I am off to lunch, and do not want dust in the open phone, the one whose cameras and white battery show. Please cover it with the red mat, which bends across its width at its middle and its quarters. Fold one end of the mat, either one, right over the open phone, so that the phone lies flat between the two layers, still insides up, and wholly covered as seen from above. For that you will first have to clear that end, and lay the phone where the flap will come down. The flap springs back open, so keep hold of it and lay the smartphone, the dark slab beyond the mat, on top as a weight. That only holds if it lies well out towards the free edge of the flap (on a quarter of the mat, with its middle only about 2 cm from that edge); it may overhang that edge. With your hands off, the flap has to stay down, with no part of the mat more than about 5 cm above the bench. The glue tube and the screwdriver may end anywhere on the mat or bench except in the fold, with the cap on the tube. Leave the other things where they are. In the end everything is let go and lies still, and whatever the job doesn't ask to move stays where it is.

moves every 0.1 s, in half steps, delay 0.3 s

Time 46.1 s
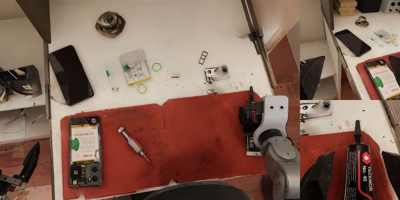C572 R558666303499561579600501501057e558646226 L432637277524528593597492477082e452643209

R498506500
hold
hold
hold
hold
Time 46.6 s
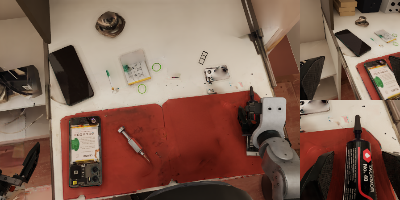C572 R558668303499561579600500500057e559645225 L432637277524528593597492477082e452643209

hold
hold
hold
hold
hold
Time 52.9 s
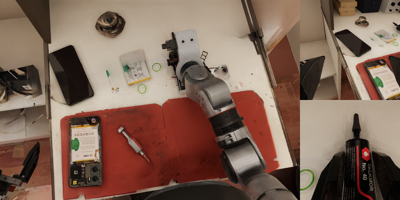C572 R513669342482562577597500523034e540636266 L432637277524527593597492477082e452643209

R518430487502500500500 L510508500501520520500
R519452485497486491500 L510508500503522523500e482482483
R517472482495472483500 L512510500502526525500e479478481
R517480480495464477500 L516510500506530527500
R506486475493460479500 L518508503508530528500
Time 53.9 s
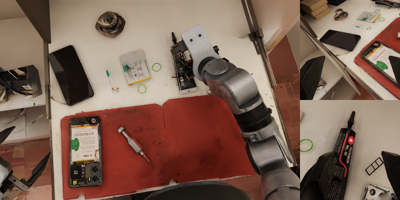C572 R519659335475570567585484550056e552631270 L438641277546537581578526443082e447638207

R514496472493460477500 L514508500506530527500
R512496472493460479500 L510512498503528531500e473472502
R514494472493460479500 L510512498503528531500e472466500
R520494475493462477500 L512508500506528529500
R520494477495462477500 L514506502506528525500
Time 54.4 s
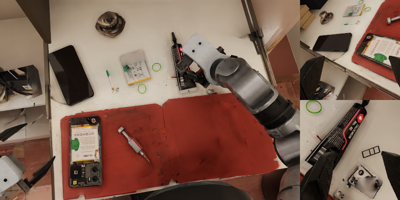C572 R524659328471580552562474574056e562623272 L441644276554546571556542429082e442634207

R523492481496462475500 L510508502506528529500
R523492479496462475500 L510510500504528529500e476470510
R523492481495462477500 L510512500506528529500e474464508
R525494480495464477500 L510510500506528529500
R525492482497464477500 L512508502506528527500
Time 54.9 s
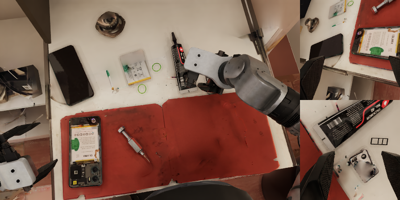C572 R528660321473589537531471591056e568613273 L444647276557557559529553421082e437629209

R523492481498462475500 L510508502506528529500
R525490484498462475500 L508510499506528529500
R525490484498462475500 L508510499504528529500e484474514
R527490484498462475500 L506508501503528531500e483470516
R527490484498462475500 L508508503506528529500
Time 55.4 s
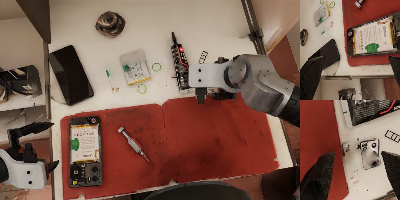C572 R533660314481595524497475597056e571606272 L447650276556567548499559419082e434625212

R525492484497462477500 L512508504508528528500
R526492486497462477500 L510506504508528530500
R524490486498462475500 L510506502505528531500
R526490488498462475500 L508508501506528529500
R526492488498462475500 L508508501505530531500e491480519
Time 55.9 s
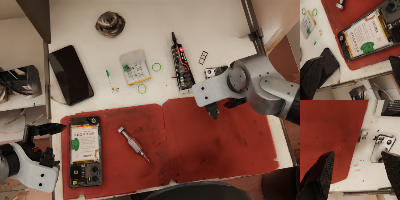C572 R538660308494599514464484592056e572601272 L450652275550578538470557424082e431621215

R526492488496462475500 L508508501505530531500e491480519
R529492484499460482500 L508508503506530529500
R534492479500460488500 L510508504506528527500
R538494474502458498500 L506508503506528529500
R537498467499454504500 L506508501505528531500
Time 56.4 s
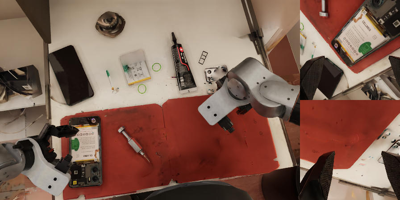C572 R543660302509599509436499577056e573599271 L453655275539587530442549435082e430619219

R538498465501452508500 L504508503505528531500
R535498467501450508500 L503508505505528531500
R538500465501450508500 L503510505505528531500e497486522
R537500467499450508500 L506512503506528529500e497486522
R544502466499450506500 L504514503506528529500
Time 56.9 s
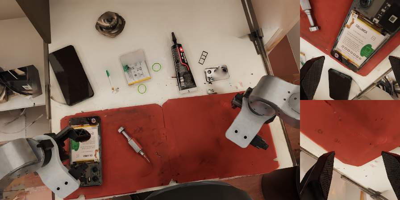C572 R553660295508599511415501553056e580594262 L455657275527593526420536452082e430619223

R545504469499452506500 L505512505506526527500
R535502481500470502500 L501506506505518519500
R531504483500474502500 L501506504503516519500
R529508484500474502500 L499506506503516519500e500490516
R535510483500474502500 L501504506505518519500e497488518
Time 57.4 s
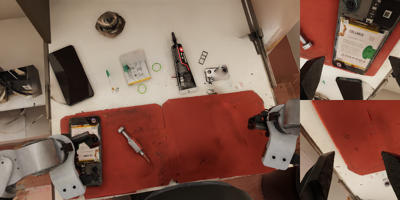C572 R561660286498599511402496518056e584590252 L457661275513596524406519472082e430618228

R526504492500484500500 L497502506504510513500
R523504495502490500500 L501502506505508509500
R521506495502490500500 L499498508505506509500
R523508495502490500500 L498498510505508509500
R521506497500492500500 L498498510505506509500e498488510
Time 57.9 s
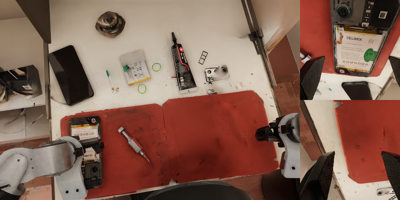C572 R564662283494599509400494499056e585589250 L458663275504597523402508483082e430617231

R521506497500494500500 L499498508505506509500e496484510
R521506497500494498500 L499498508505504507500
R521506497502494498500 L501500508503506507500
R521504497502494498500 L498496510505504507500
R516500500 L498496510503502505500
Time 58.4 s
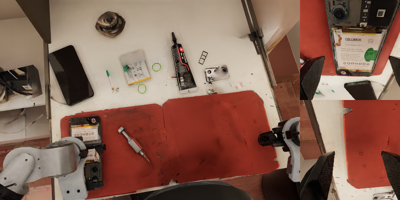C572 R566664281491599508401492490056e585589249 L458663275500597524401503489082e430616232

R512498502 L497494508
R510496504 L498494510
R510496504 L496494510
R510496504 L496492510
R510496504 L497494508
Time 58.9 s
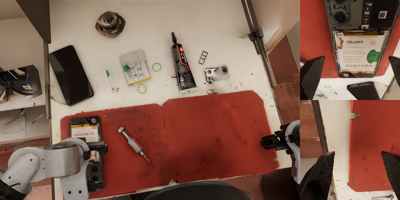C572 R568666280491599508401492485056e585589249 L459664275499597524400501492082e430616233

R506498503 L497494508
R506498503 L497496506
R504498503 L500498502
hold
hold
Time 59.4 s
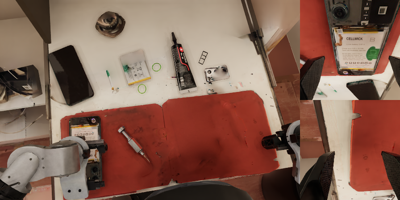C572 R569665280492599508401493486056e585589248 L458663276498597525400500492082e430616233

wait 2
L499504496
L495508491
L493508491
L493508493502502500500
L495508495
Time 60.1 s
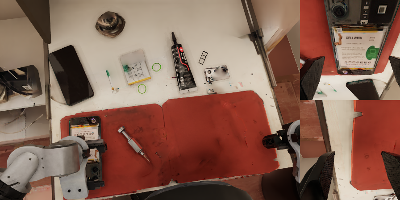C572 R569665280492599508401493486056e585588248 L458664275498597525400500491082e430616233

L494512497
L496512499
L498514500
L500514500
L500516500
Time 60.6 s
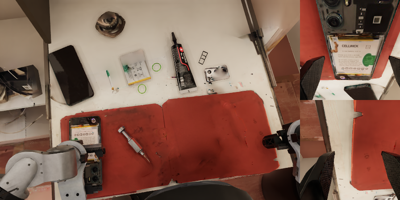C572 R569665280492599508401493486056e585588248 L457665274498597525400501492082e429616231

L498516498
L498518498
L498518498
L498514498
L500500500500500500500
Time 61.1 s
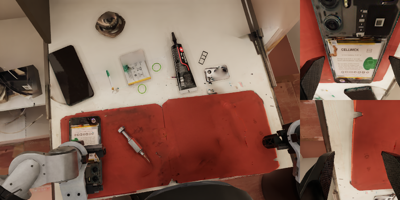C572 R569665280492599508401493486056e585588248 L457668274498596526400501492082e430617230

hold
L500498498
hold
hold
hold
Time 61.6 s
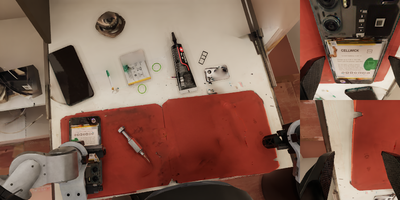C572 R569665280492599508401493486056e585588248 L457668274499596527400501493081e430617230

hold
hold
hold
hold
hold
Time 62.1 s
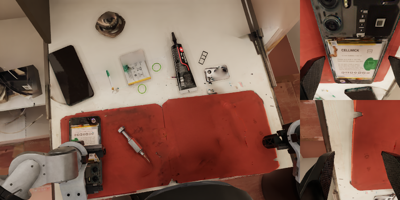C572 R569665280492599508401493486056e585588248 L457668274499596527400501492081e430617230

hold
hold
hold
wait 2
L500504500
L500506500
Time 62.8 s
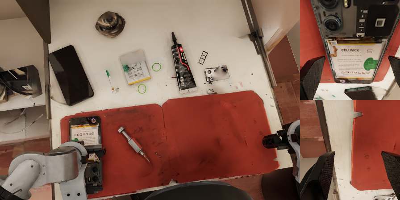C572 R569665280492599508401493486056e585588248 L457668274499596527400501492081e430617230

L500508500
L500510502
L500500500
hold
L502498498
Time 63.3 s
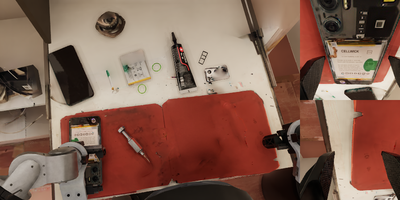C572 R569665280492599508401493486056e585588248 L457668274499596526400501492081e430617230

hold
hold
hold
hold
hold
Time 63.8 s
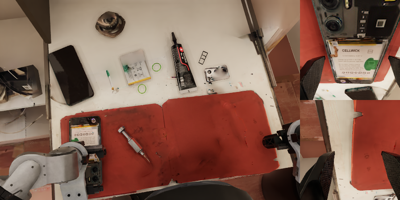C572 R569665280492599508401493486056e585588248 L457668274499596527400501492081e430617230

hold
hold
hold
L500504500
L500506500
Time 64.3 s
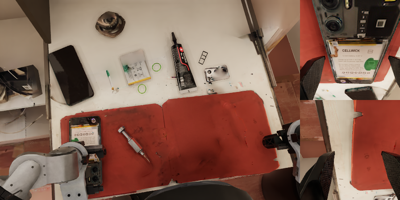C572 R569665280492599508401493486056e585588248 L457668274499596527400501492081e430617230

L500506502
L498504502
hold
hold
hold
hold
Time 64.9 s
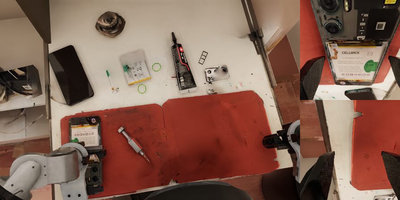C572 R569665280492599508401493486056e585588248 L457668273499597526400501492081e430618230

hold
hold
hold
L500502502
L500504502
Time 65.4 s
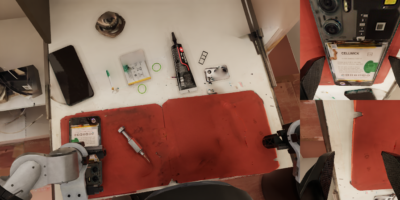C572 R569665280492599508401493486056e585588248 L457668274499596526400501492081e430618230

L500506500
L500506500
L500504498
L500504500
L500500500
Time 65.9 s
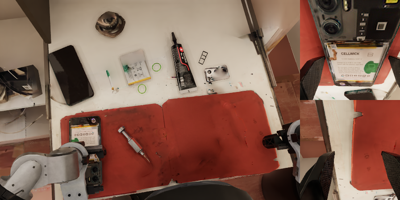C572 R569665280492599508401493486056e585588248 L457669274499596527400501492081e430618230

hold
L502498498
L502496498
L502496498
L502498498
hold
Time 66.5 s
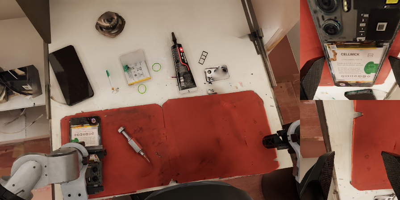C572 R569665280492599508401493486056e585588248 L457669274499596527400501492081e430618230

hold
hold
hold
hold
hold
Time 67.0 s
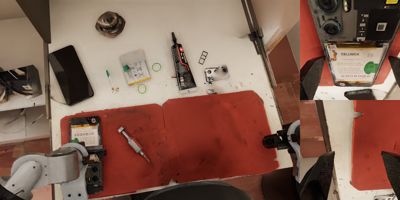C572 R569665280492599508401493486056e585588248 L457669274499596527400501492081e430618230

hold
hold
hold
hold
hold
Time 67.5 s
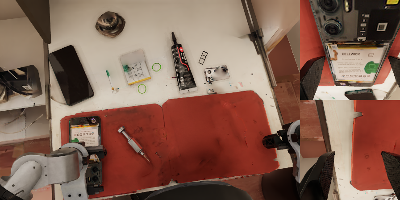C572 R569665280492599508401493486056e585588248 L457669274499596527400501492081e430618230

L498500500
L498502500
L498506500
L496506499
L498504500
L498504500
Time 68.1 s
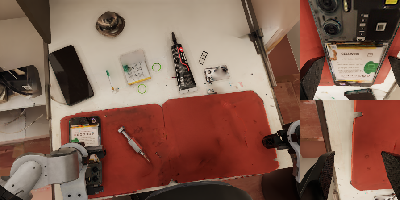C572 R569665280492599508401493486056e585588248 L457669274499596527400501492081e430618230

L498504500
hold
hold
L500500500
hold
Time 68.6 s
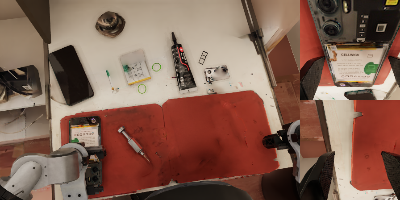C572 R569665280492599508401493486056e585588248 L457669274499596527400501493081e430618230

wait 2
L502500500500500498460
L500500500500500498460
L500500500500500500460
L500500500500500500460
L500500500500500500460
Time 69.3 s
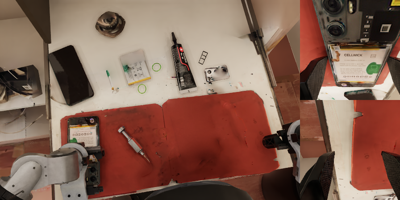C572 R569665280492599508401493486056e585588248 L457669274498596527400501492074e430618230

hold
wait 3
L512468502
L524434504
L552434506
L572460503496498497490
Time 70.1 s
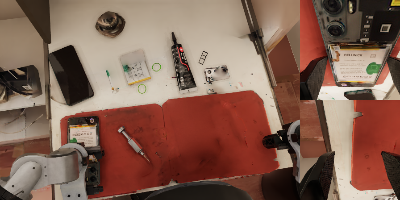C572 R569665280492599508401493486056e585588248 L457669274499596527400501492074e430618231

L585480501494498497490
L551490498e513498545
L547496497498496502490e515490547
L559504499
L584502507498498500490
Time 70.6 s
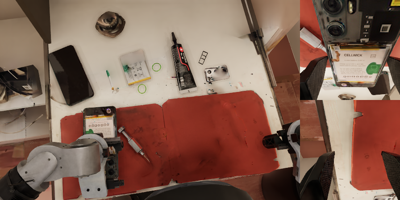C572 R569665280492599508401493486056e585588248 L470658277500596528400502492074e433619240

L554504504e533480562
L550506502497494504490
L562508502496494501490
L581502511
L549504510500494502490
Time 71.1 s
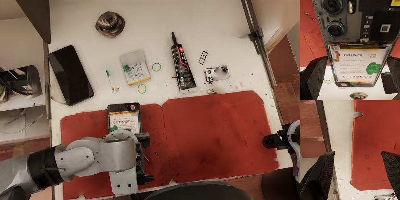C572 R569665280492599508401493486056e585588248 L483657278498596527400501491074e440616254

L551504508500494502490
L561500513502494502490e566480543
L581498515
L551502512500492502490
L550508514500492500490
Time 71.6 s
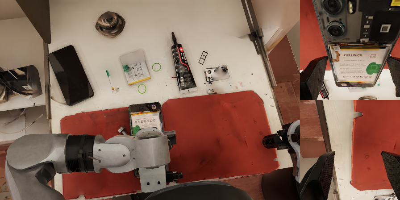C572 R569665280492599508401493486056e585588248 L497658279498596526401501490074e451614264

L552510516502494500490e560480517
L558510517e566474518
L544510515502494502490
L533518509
L523516510
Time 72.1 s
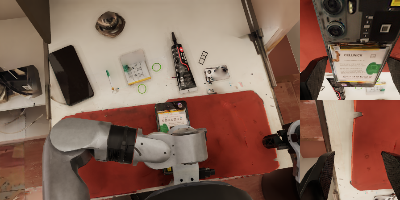C572 R569665280492599508401493486056e585588248 L512660281498597526401501488074e466612270

L517514511e524482504
L515512506e522476503
L511512506
L510514504
L513510508
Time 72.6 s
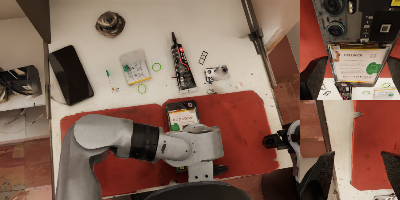C572 R569665280492599508401493486056e585588248 L518664282497597525401500486074e474611271

L513510506
L511504506e516484502
L508500503e512482502
L504496503
L504496503
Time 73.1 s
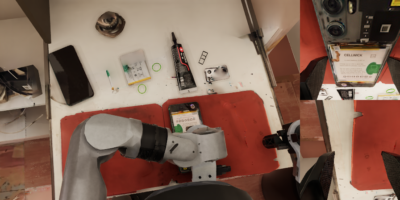C572 R569665280492599508401493486056e585588248 L520667282496597525401500486074e477610271

L505494505
L505494505
L503494505
L502496502
hold
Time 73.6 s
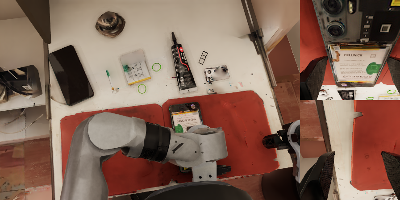C572 R569665280492599508401493486056e585588248 L520668282496597525401500486074e478608272

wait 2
L504502503
L508504503502498500490
L506508501
L502510500
L498512502
L498514500
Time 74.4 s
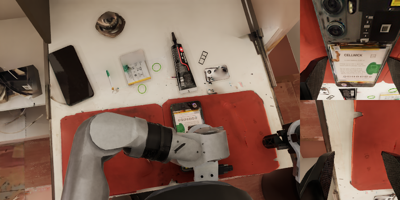C572 R569665280492599508401493486056e585588248 L521667283497597526401500486074e479608272

L498514498
L498514498e506496499
L498514500e506496499
L498516500
L500500500
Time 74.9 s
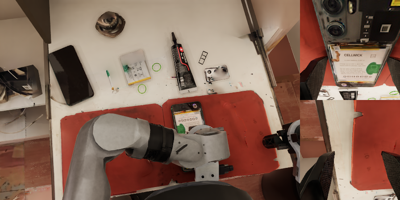C572 R569665280492599508401493486056e585588248 L521669283496596526401500485074e480609271

hold
L498500498
hold
hold
hold
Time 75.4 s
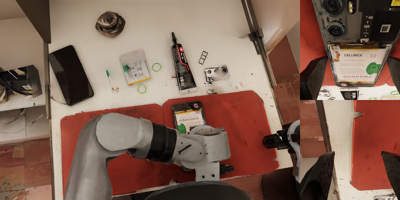C572 R569665280492599508401493486056e585588248 L522669283497596527401501485074e481607271

hold
L498500500500500500514
L500498500500500500508
L500472500500500500507
L500446498
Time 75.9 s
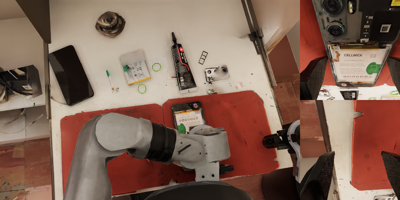C572 R569665280492599508401493486056e585588248 L522669283497596527401501485074e480607272

L501454496495488491500
L503478496489474482500
L502494498487464478500
L502494500488462476500e478506501
L504494501488462474500e478506501
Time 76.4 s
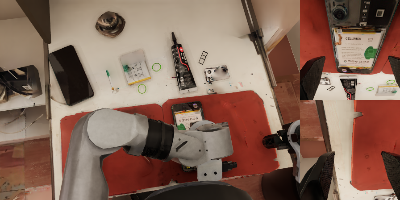C572 R569665280492599508401493486056e585588248 L521662284498596527402503481081e478603272

L502496500488462474500
L504496501488462474500
L504496503488464474500
L505494505488462474500
L506494503488462474500
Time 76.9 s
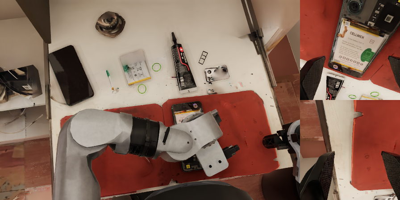C572 R569665280492599508401493486056e585588248 L521661284508598519413516453081e473606272

L506494503490462474500
L503496505490462474500
L503496505490464474500
L505494507490464474500
L505494505490464474500
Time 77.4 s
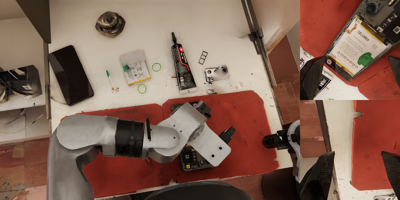C572 R569665280492599508401493486056e585588248 L521661285522597514435525428081e468611271

L505494507490462474500
L503494507490462474500
L503494507490462474500
L503496507490464474500
L505496507492464474500
